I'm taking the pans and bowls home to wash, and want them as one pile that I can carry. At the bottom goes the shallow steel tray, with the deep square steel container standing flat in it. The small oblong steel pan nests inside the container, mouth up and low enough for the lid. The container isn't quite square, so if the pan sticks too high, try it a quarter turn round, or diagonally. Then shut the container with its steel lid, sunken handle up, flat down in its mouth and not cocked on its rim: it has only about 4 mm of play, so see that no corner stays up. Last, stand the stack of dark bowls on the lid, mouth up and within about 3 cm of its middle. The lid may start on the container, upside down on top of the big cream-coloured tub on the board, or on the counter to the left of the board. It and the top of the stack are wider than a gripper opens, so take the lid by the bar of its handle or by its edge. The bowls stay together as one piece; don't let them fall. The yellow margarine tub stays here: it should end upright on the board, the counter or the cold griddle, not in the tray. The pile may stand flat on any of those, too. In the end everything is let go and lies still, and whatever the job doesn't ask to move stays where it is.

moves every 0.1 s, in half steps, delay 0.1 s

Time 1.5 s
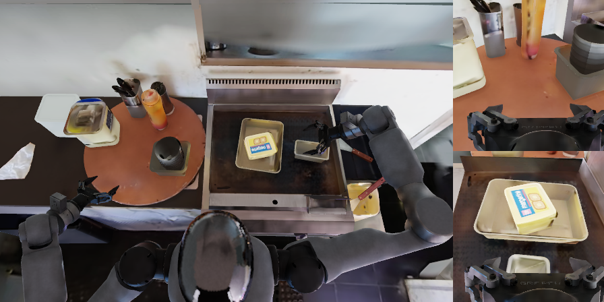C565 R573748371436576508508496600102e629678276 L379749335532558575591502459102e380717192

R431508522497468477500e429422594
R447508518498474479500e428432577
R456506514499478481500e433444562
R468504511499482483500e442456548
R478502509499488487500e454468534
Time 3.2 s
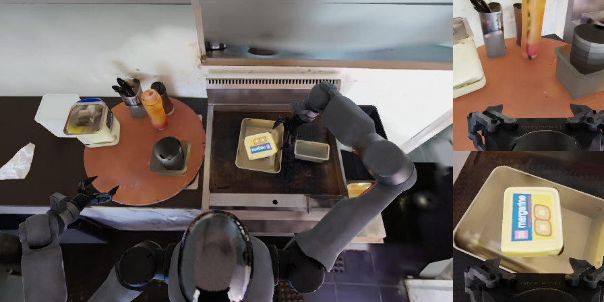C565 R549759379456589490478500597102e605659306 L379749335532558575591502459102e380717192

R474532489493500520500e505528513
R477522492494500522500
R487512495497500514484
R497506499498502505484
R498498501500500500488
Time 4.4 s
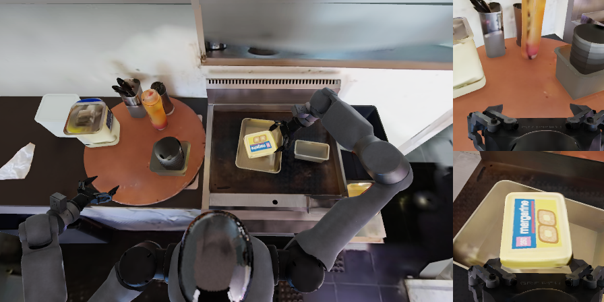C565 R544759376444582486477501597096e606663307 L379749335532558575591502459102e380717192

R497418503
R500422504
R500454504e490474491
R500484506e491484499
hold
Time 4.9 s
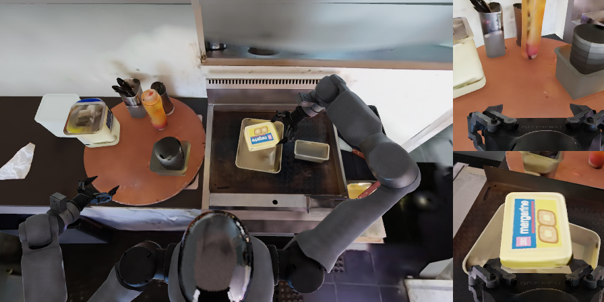C565 R544743377444582486477501597096e606657303 L379749335532558575591502459102e380717192

hold
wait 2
R527500513501510502490
R555500523501518502490
R554500521500516500490
R551498520500516500490
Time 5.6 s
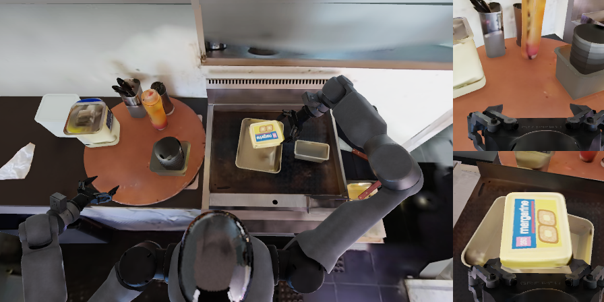C565 R550744379443581491484500599096e607658302 L379749335532558575591502459102e380717192

R559498523500520500490
R573500526500524500490e512500486
R546498518500514500490e502496495
R549500519499514498490
R559500523500518500490
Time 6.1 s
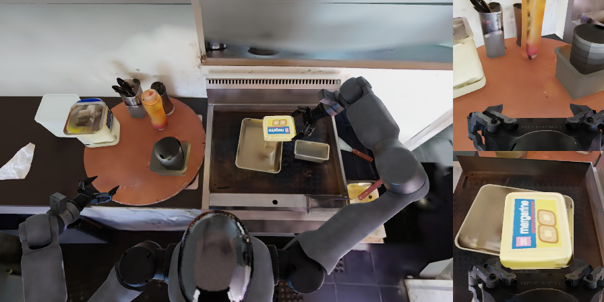C565 R563743385442581499499500600096e610658299 L379749335532558575591502459102e380717192

R573502526500522500490
R547502515498516501490
R546502516498516501490
R557506522500518500490
R573508526500522500490
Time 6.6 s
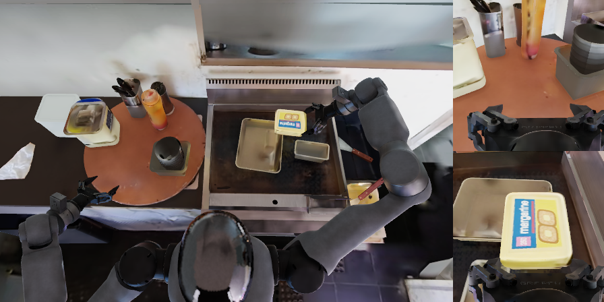C565 R577743390442581508514500599096e612660298 L379749335532558575591502459102e380717192

R548506517500516500490
R546514516500514500490e498506505
R554522521500516500490e498512512
R570530523499520498490
R543518515498514501490
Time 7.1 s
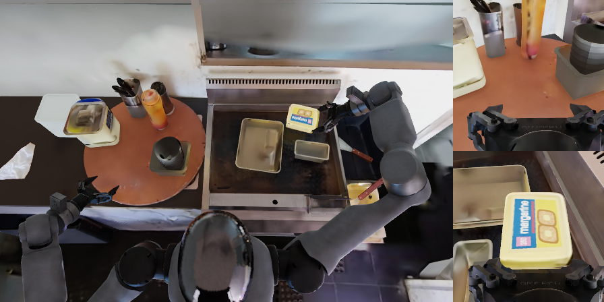C565 R591747395444581517529500596096e614663299 L379749335532558575591502459102e380717192

R530532509498508501490
R526546511500506500490
R527550508500506500490
R515540505
R505534502
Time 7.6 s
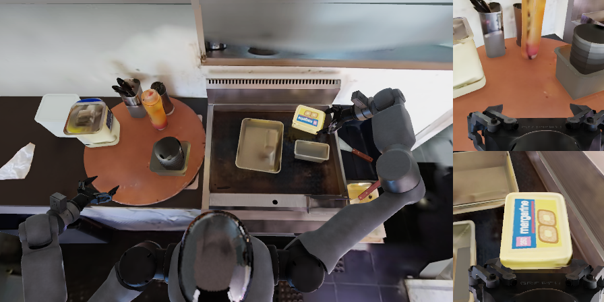C565 R599756398445581521536500593096e614669301 L379749335532558575591502459102e380717192

R500528500
R500522500
R500516500
R500514500
R500512500
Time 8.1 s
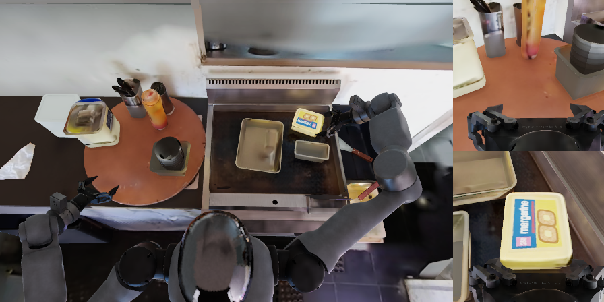C565 R599762398445581521536500593096e615672302 L379749335532558575591502459102e380717192

R500512500
R498510501
R498512501
R498510501
R499506498500500500514
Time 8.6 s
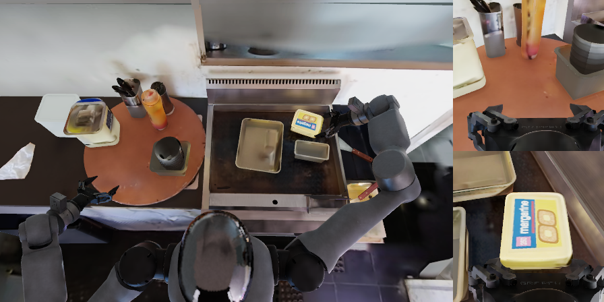C565 R599765398445581521536500593096e615673303 L379749335532558575591502459102e380717192

R500500500500500500506
R499500498500500500505
hold
hold
R501504497
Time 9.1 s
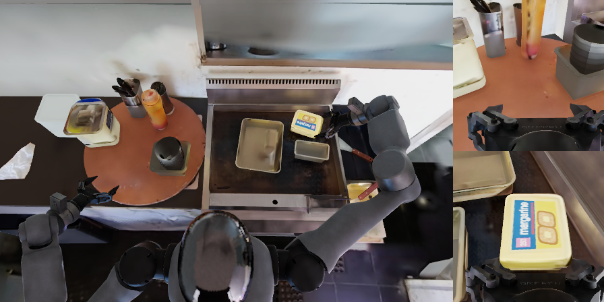C565 R599765399445581521536500593101e614672303 L379749335532558575591502459102e380717192

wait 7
R513494495495500487500
R526486489489500474500
R524454495493500477500
R521436493496500484500
R512432478499498492500
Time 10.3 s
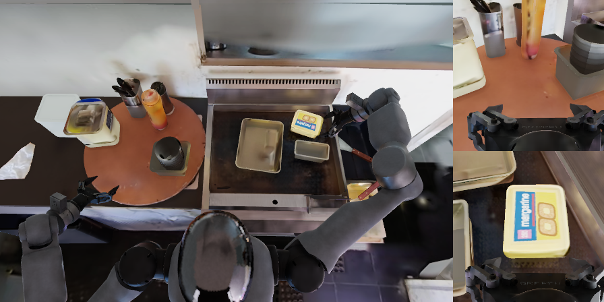C565 R604761396457589516537501593101e612666302 L379749335532558575591502459102e380717192

R497434462
R476458447495494489492
R462480440492490475492
R463490463495490483494
R462492461495490483500
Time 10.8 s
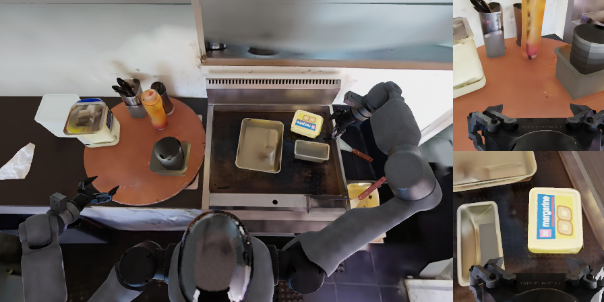C565 R602750386468594511532499595094e611653293 L379749335532558575591502459102e380717192

R466500449492490475500
R463494463494490485500e468454490
R472496468494492485500e467458494
R479498465494494481500
R468494465495492483500
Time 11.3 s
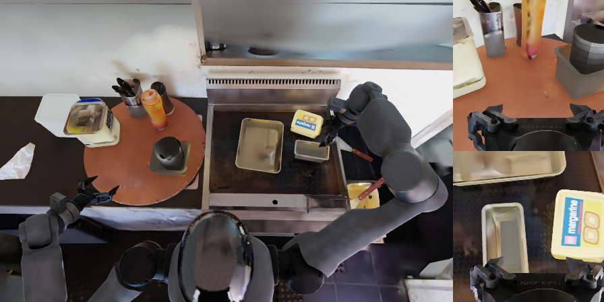C565 R595750377484599504526500597094e605643290 L379749335532558575591502459102e380717192

R479496474497494488500
R485498478498496490500
R488498481496496491500
R487496484497496493500
R488496488500498494500
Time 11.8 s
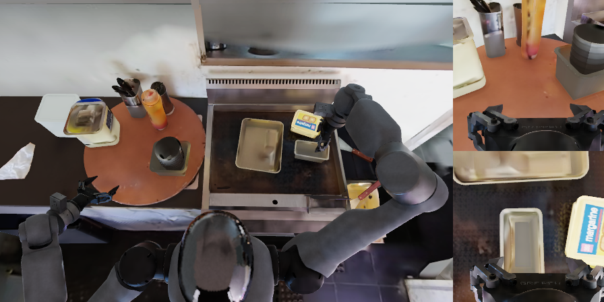C565 R591749371494600501522500598094e600638288 L379749335532558575591502459102e380717192

R492498490500498494500
R492498490498498494500
R492498490498498494500
R492498490498498494500
R495498493
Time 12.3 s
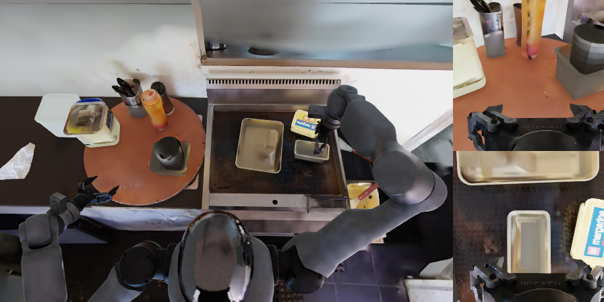C565 R589749368499600499520501598094e597635288 L379749335532558575591502459102e380717192

R497498497
hold
hold
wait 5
L515500511501506502500e490508513
L558496535504526505500e466526544
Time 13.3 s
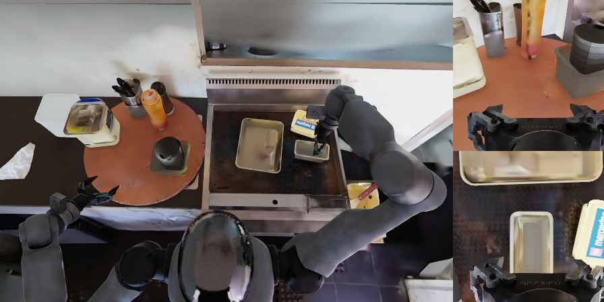C565 R588749367500600499520501598094e597635288 L380749335532558575591502459102e379718195

L610490561508550510500e437542589
L638480573511564517500e421544628
L640474566510570528500e419528650
L618472551510568539500e426502656
L584472537509558542500e442480641
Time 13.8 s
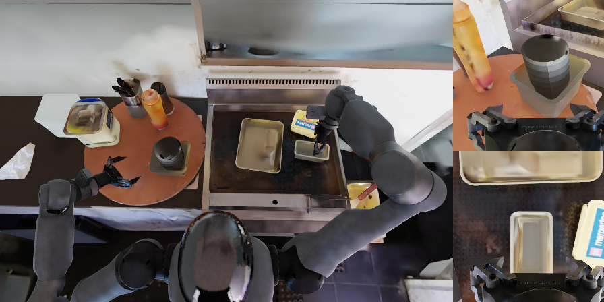C565 R588749367500600499520501598094e597635288 L411745351555564553552523418102e363724222

L551478524505544537500e461470609
L523486514504526524500e478474567
L507494506502508510500e492490523
hold
hold
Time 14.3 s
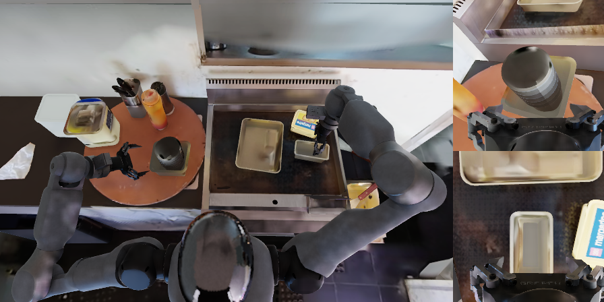C565 R588749367500600499520501598094e597635288 L418742354552573544530533410102e356720241

hold
hold
L509498501500504500500e497494508
L530492505497510503500e491478530
L553486508497518508500e482452557
L570484508495522513500e479426576
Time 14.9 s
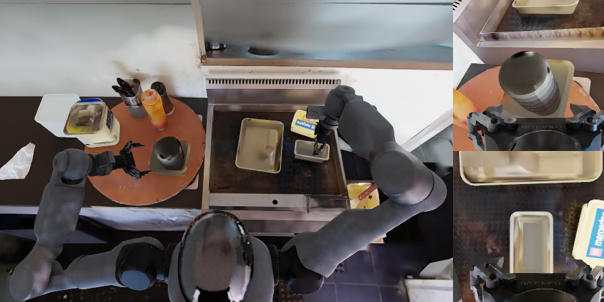C565 R588749367500600499520501598094e597635288 L423741354553575540524532408102e354716246

L572486502491524519500e484402587
L566488497488524524500e494378589
L545492494488518529500e506364578
L525498492487512531500e522356563
L497496493489504535500e532354541
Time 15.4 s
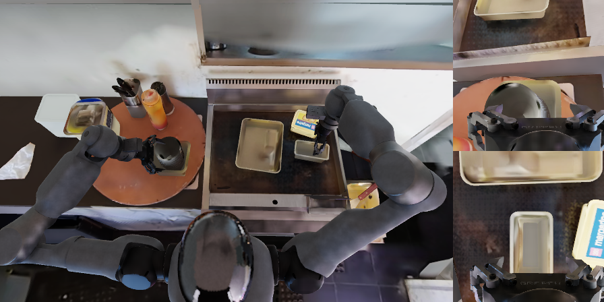C565 R588749367500600499520501598094e597635288 L439738353540589520498523403102e354685266

L482496494492498534500e540366524
L472492496495496530500e542386508
L471492497497494523500e537416500
L478494500499494513500e523450499
L490498502e508482499
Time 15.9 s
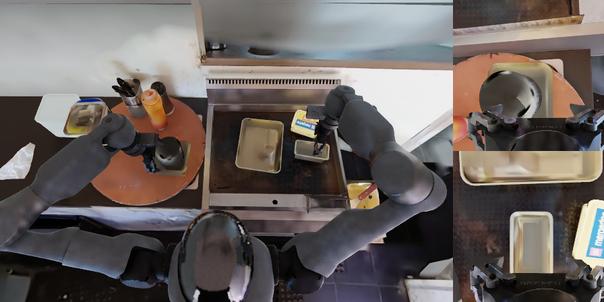C565 R588749367500600499520501598094e597635288 L434737351518597516496517402102e362659271

hold
hold
hold
hold
L502512504497500499460
L504522505494500500460
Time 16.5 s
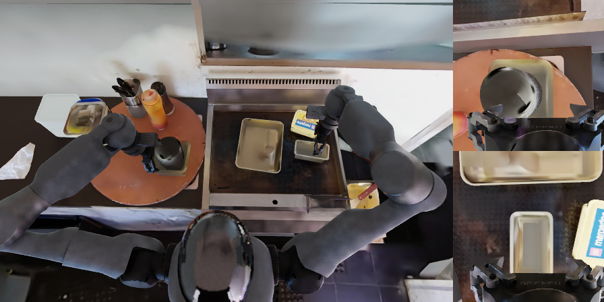C565 R588749367500600499520501598094e597635288 L434737351518597516496517402097e363657271

L504528505494500500460e523464514
L504520505496500500467e525460507
L499520503496500502479
L502522506496500502489
L503524503e521474513
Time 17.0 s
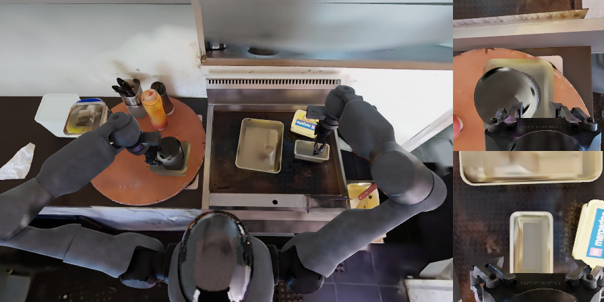C565 R588749367500600499520501598094e597635288 L435743352517598512496513401041e367651274

L504518505497502499500e525466509
L500516504
L500514504498500501500
L501518502e519480509
L501522497e520476507
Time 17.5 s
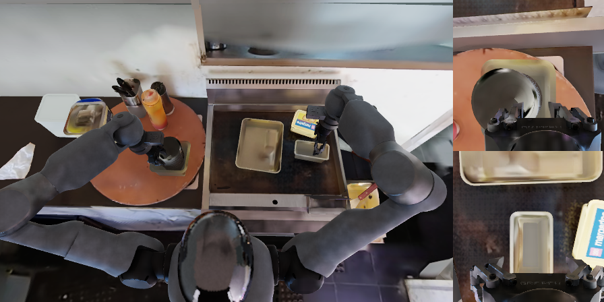C565 R588749367500600499520501598094e597635288 L436746354518598511496512401039e371647276

L497526493
L500500500500500500500
L500500500
L497494499
L497494499
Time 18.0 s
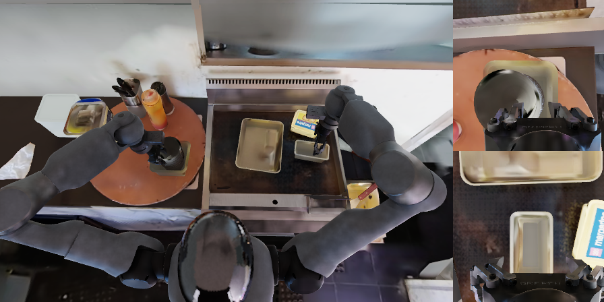C565 R588749367500600499520501598094e597635288 L436746354518598511496512401039e371646277

L500494500
hold
hold
L500488500500500500540
L501476502500500500540
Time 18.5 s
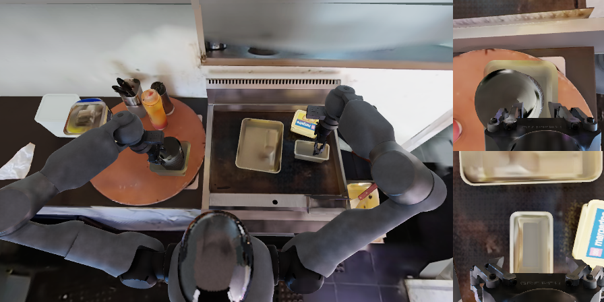C565 R588749367500600499520501598094e597635288 L436745354518598511496512401045e372645276

L502468506500500500540
L502474506502500499533e526466489
L508482514498494501522e543452504
L508490520493486505511
L513492525493482505500
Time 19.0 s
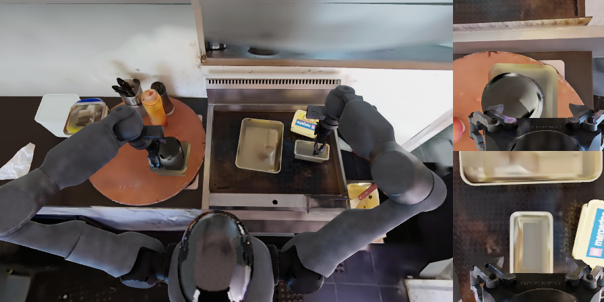C565 R588749367500600499520501598094e597635288 L437740355517598510499510401101e378639276

L510494520497488503500
L511496521495488504500e561456522
L516498524491484504500e579448530
L510498530492482508500
L505502524495486504500
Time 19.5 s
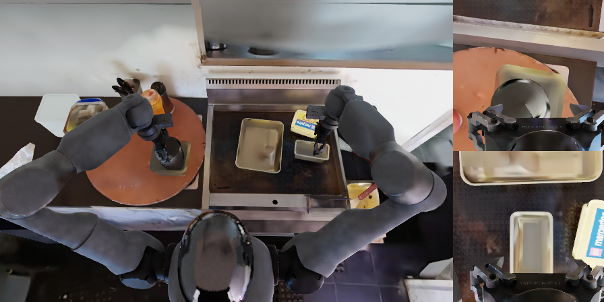C565 R588749367500600499520501598094e597635288 L441739360512599505512503401102e392630283

L512500523495488504500e563472522
L514498524493484503500e582466527
L512498530494482507500
L507500523495484504500
L509508518494490502500e557488522
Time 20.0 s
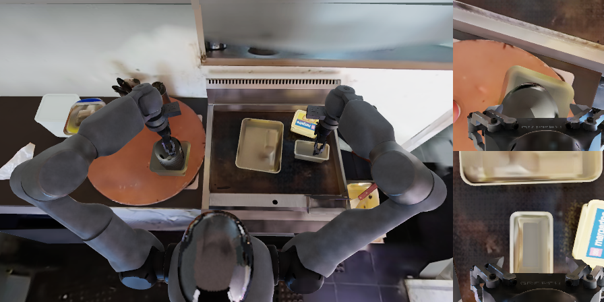C565 R588749367500600499520501598094e597635288 L444739366508600501527498404102e407625291

L509516518494492502500e566488523
L505522517495490504500
L503516512499492503500
L500518506e532496509
L501522502e534494508
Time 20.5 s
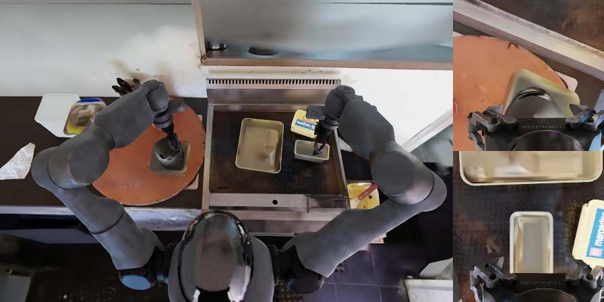C565 R588749367500600499520501598094e597635288 L447743370507600498534496406102e417624296

L495526498
L497524497
L501522497
L501514497
L501514497e513500505
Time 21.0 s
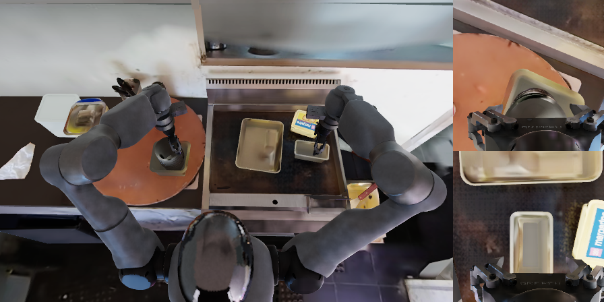C565 R588749367500600499520501598094e597635288 L446748369505600498534496406102e420624298

L500514500e514500507
L497516499
L499516498
L499514498
L499512498
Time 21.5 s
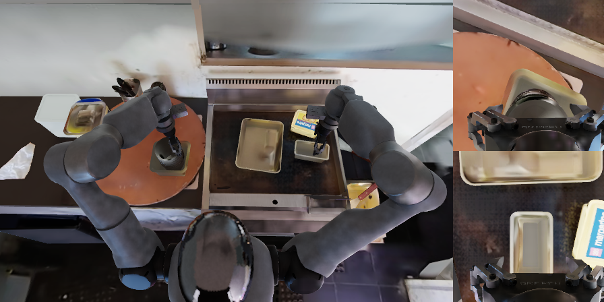C565 R588749367500600499520501598094e597635288 L446751369506600498534496406102e422624299

L499512498
L501512497
L501512497
L499512498
L499512498
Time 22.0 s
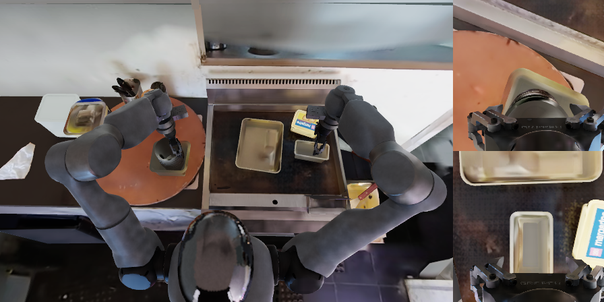C565 R588749367500600499520501598094e597635288 L446753369505600498534496406102e421625300

L497512499
L497512499
L497512497
L498512496
L499508498
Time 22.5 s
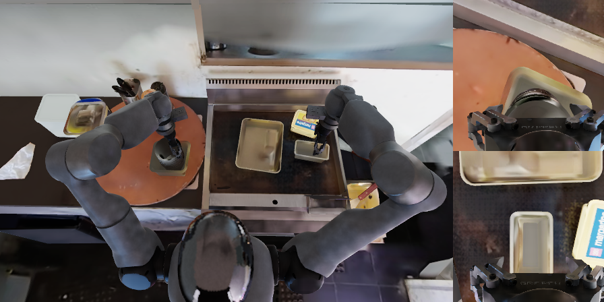C565 R588749367500600499520501598094e597635288 L445756369506600498534496406102e421626301

L500504500
hold
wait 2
L497502499
L492502497499502498500
L490502496
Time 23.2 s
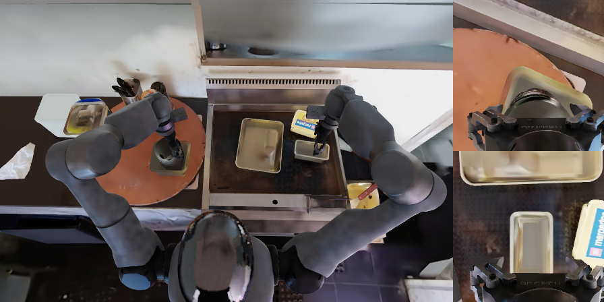C565 R588749367500600499520501598094e597635288 L445756369506600498533496406102e420626301

L488502496
L490500498
L488500496
L488500496
L490502496
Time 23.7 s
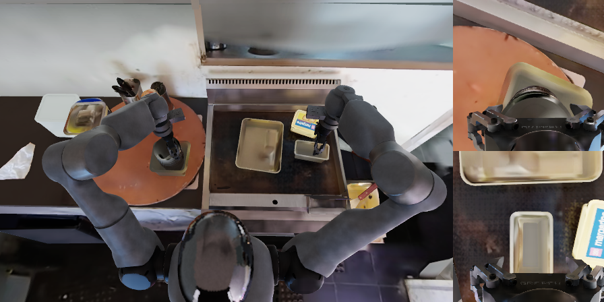C565 R588749367500600499520501598094e597635288 L443756368507600498533495406102e419626301

L492502497498500501487
L493502499498500501487
L495502498500500500488
L495502498500500500488
L495502498500500500488
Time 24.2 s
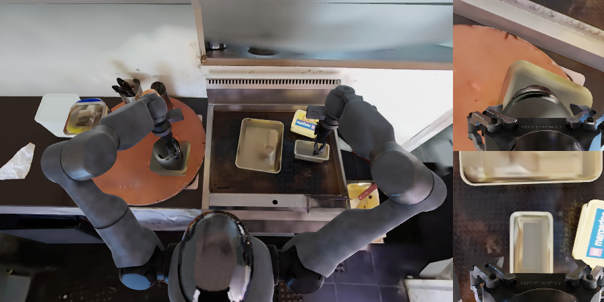C565 R588749367500600499520501598094e597635288 L443756368507600497533495406102e419626301

L497502499
L497502499e507498501
L497502499
L495502498
L495502498
L497502499
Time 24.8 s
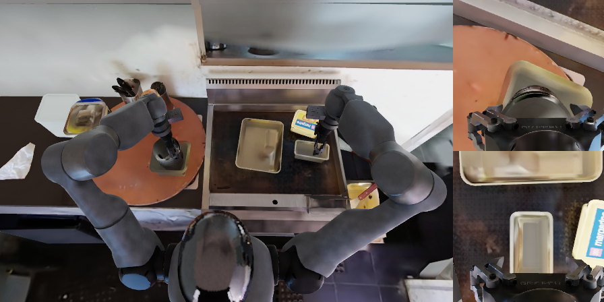C565 R588749367500600499520501598094e597635288 L443756368508600497533495406102e419626300

hold
L497502499
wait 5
L497494499
L497486499
L500480500
L506472504
L508478508
L506484508
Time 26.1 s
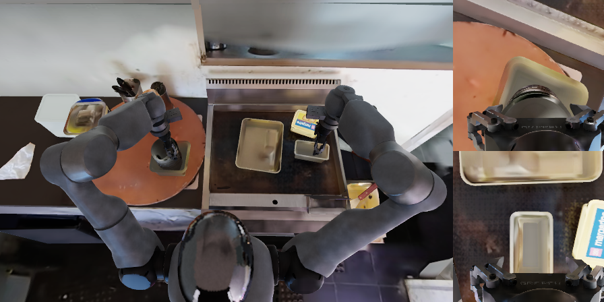C565 R588749367500600499520501598094e597635288 L441754367507600496533494406102e419625299

L508490508
L508490508
L508490508
L508490508
L507492506
L505494502
L503498501
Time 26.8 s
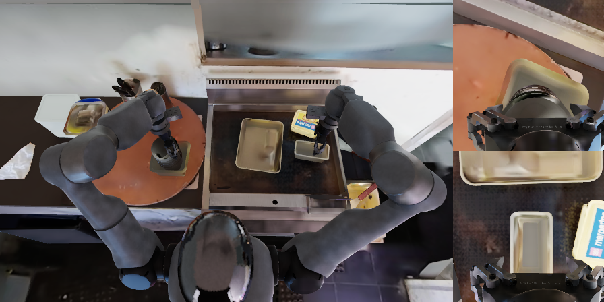C565 R588749367500600499520501598094e597635288 L442753368507600497533495406102e420624298

hold
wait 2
L501484502e504496494
L499442507e507486480
L495392515e509476459
L492364518e510472450
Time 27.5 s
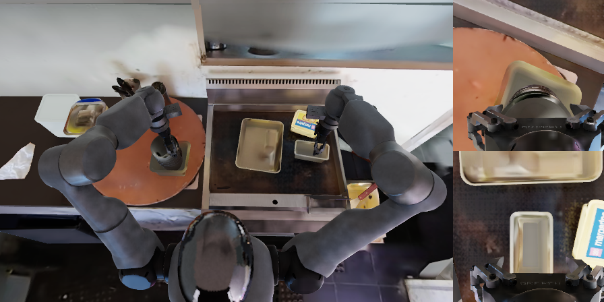C565 R588749367500600499520501598094e597635288 L442742368507600495532493406102e420622295

L494372511e511474452
L493412505e508484466
L493464503e504494488
L494494502
L496502500
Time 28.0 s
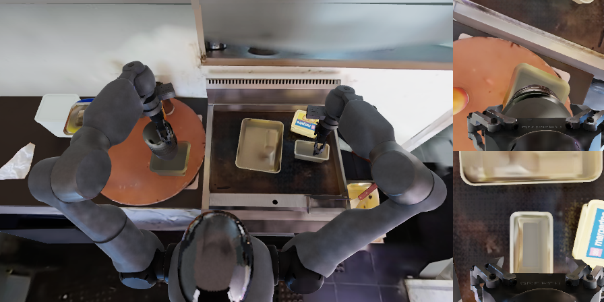C565 R588749367500600499520501598094e597635288 L442723369507600497533495406102e421618287

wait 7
L479498507501502502490e493502503
L425494518503506501490e465510504
L361494525503510501490e432520504
L319500518500510504490e417528504
L328508502497508503490e425530503
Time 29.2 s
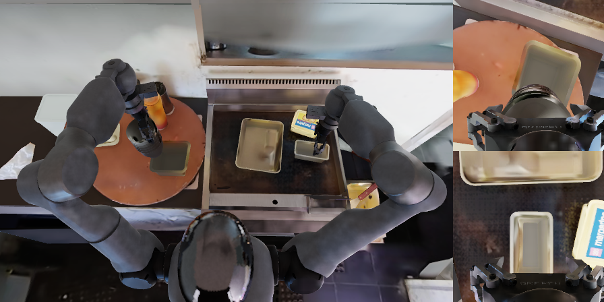C565 R588749367500600499520501598094e597635288 L421723371505600497526496404102e414620288

L383508494496506502490e451522501
L454502498e478510500
L496498502
L503498503
L503498501
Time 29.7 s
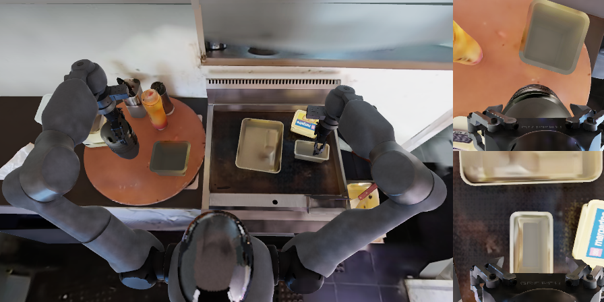C565 R588749367500600499520501598094e597635288 L401725371503600495523495403102e403625289

hold
L501542502e479516511
L498636505497498499490e429558534
L501708493497500499490e395594550
L511676480e415584535
L520572485e464538513
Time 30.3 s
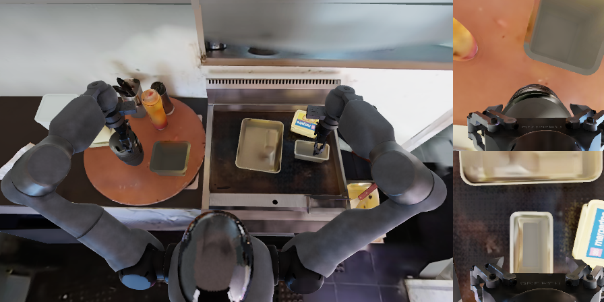C565 R588749367500600499520501598094e597635288 L399752372502600495524495403102e391635294

L514508503
L509506511e494506502
L509506501e494506500
hold
hold
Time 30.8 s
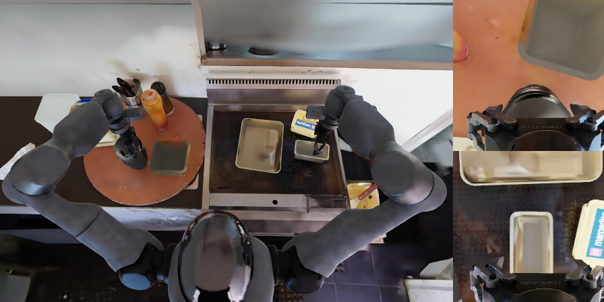C565 R588749367500600499520501598094e597635288 L401757371503600495523495403102e388640295

hold
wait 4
L500500500500500500514
hold
hold
hold
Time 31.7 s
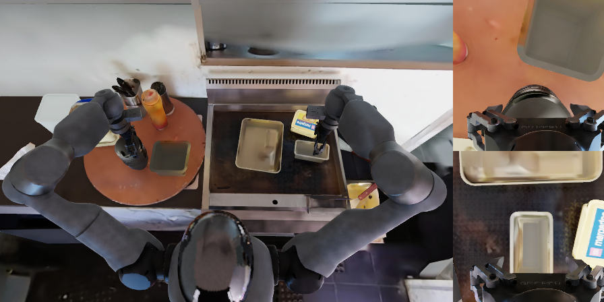C565 R588749367500600499520501598094e597635288 L402757371503600495523495403102e388640296

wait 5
L510498502
L522496506
L532494509
L525496507
L523496499501502497500
L527494491502502495500
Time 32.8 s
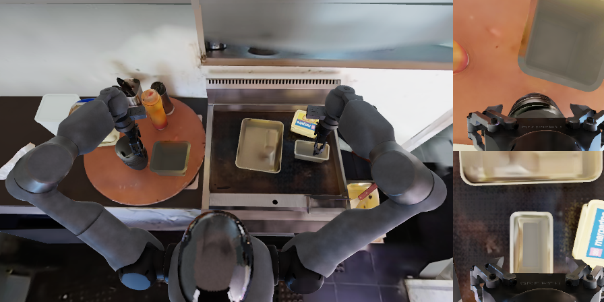C565 R588749367500600499520501598094e597635288 L407756372503600496523495403102e390638296

L530492488502504495500e505486485
L529494486502504495500e507486486
L527494487502504495500
L521496489502504495500
L517496484503506492460
